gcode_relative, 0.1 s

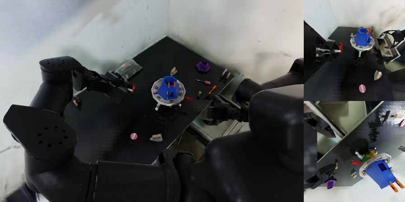R 348 -30 27, 61 33 -72, 79 -23 57, 94. L 454 328 164, 33 -54 -77, -49 60 -63, 8. Camera -29 326 767, 54 -12 -83, -21 -98 1

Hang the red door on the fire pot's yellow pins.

T2 G91 G1 X-0.5 Y-0.5 Z-0.4 A0.2 B0.1 C0.1 S0.0
